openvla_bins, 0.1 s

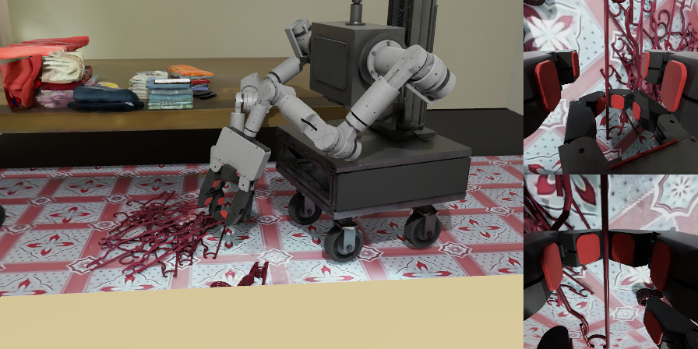R -115 187 1963, -8 98 21, 86 17 -48, 2. L -152 126 1866, -38 85 36, -75 -51 42, 106. Camera 964, 0 -94 -34

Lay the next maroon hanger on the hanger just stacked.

129 128 128 128 128 128 0 128 128 128 128 128 128 254
